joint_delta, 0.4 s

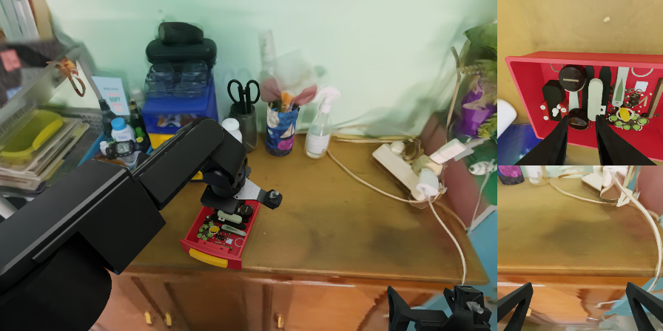R joints 3 5 -2 -113 -6 -1 43, 437 -240 14, 92 -2 -39, -2 -100 0, 99. L joints 78 -12 -75 43 24 -75 -49, 606 116 52, 22 4 -98, -93 32 -19, 28. Camera 240 63 550, 69 2 -72, 2 -100 -1

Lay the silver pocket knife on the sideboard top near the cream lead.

L502491454508529522512501
